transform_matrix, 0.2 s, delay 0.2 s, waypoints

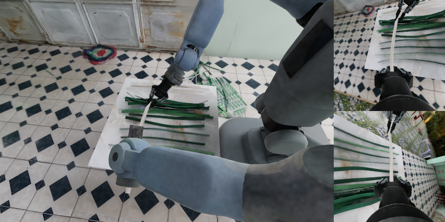R 604 -26 89, 56 32 -76, 81 -6 58, 18. L 612 244 89, 23 -31 -92, -97 -10 -21, 17. Camera 448 457 722, 7 -59 -80, -99 -13 0
right matrix: -0.134 0.814 0.565 0.604 0.947 -0.063 0.316 -0.026 0.292 0.577 -0.763 0.089; gripper: 0.018
left matrix: 0.023 -0.973 0.231 0.612 -0.946 -0.096 -0.311 0.244 0.324 -0.211 -0.922 0.089; gripper: 0.017

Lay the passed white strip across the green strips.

right matrix: -0.138 0.814 0.564 0.604 0.946 -0.060 0.317 -0.025 0.292 0.577 -0.762 0.090; gripper: 0.030
left matrix: 0.025 -0.972 0.233 0.612 -0.943 -0.100 -0.316 0.243 0.331 -0.212 -0.920 0.091; gripper: 0.000
